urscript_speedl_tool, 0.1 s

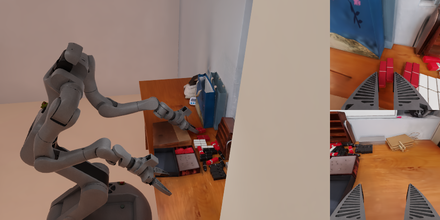R 16 1240 1141, 74 67 7, 10 0 -100, 119. L 199 1295 1663, 65 69 31, 43 1 -90, 40. Base. Camera 1328, 0 56 83, 100 0 0

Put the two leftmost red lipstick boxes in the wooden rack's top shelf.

speedl(in_tool([0.000, 0.000, 0.000, 0.00, 0.00, 0.00]), a=5) # right
rq_move(2) # right
speedl(in_tool([0.106, 0.012, -0.137, 0.00, 0.00, 0.00]), a=5) # left
rq_move(180) # left
set_base([0.000, 0.000, 0.00])
